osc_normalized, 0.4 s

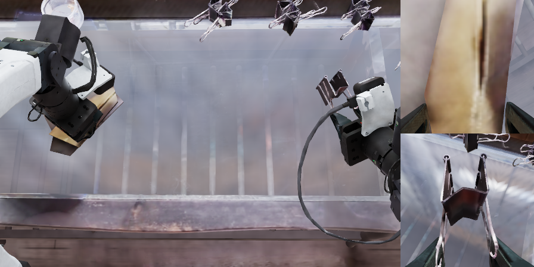R 313 -227 69, 76 34 -55, 41 -91 1, 40. L 316 257 23, 0 1 -100, -60 -80 0, 63. Camera -1 -7 864, 33 4 -94, 1 -100 -4

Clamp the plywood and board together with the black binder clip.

[-0.008, 0.306, 0.190, -0.311, -0.303, 0.176, 0.39, -0.001, -0.002, 0.020, -0.001, -0.006, -0.005, -0.50]
